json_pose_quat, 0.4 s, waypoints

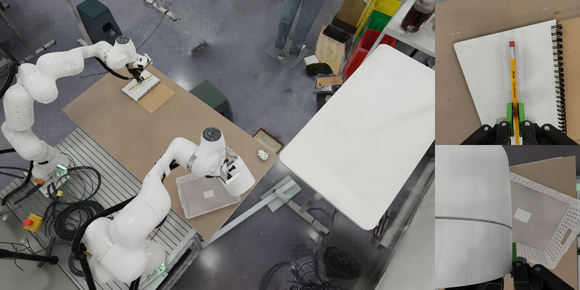R 472 -463 231, -3 -8 -100, -98 17 2, 9. L 684 354 37, 0 0 -100, -14 -99 0, 7. Camera 137 -758 1449, 33 29 -90, 64 -77 -1
{"right": {"position": [0.472, -0.463, 0.231], "rotation": [0.040, 0.643, -0.765, 0.022], "gripper": 0.009}, "left": {"position": [0.684, 0.354, 0.037], "rotation": [0.002, -0.997, 0.071, 0.002], "gripper": 0.007}}

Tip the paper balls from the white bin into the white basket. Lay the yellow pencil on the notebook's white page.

{"right": {"position": [0.399, -0.472, 0.187], "rotation": [0.187, 0.647, -0.720, 0.170], "gripper": 0.000}, "left": {"position": [0.686, 0.358, 0.023], "rotation": [0.000, -0.997, 0.073, 0.000], "gripper": 0.002}}
